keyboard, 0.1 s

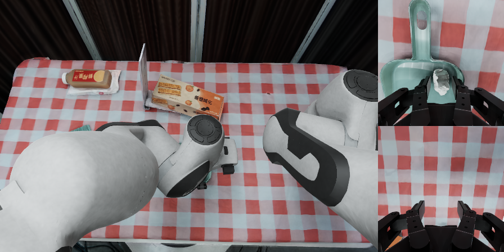R 283 720 241, 0 100 0, 2 0 -100, 55. L 35 837 212, 0 100 0, 8 0 -100, 36. Camera 872, 1 92 40, 100 -1 0

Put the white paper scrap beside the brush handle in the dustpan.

L> a10 r11 s1 e1 z15
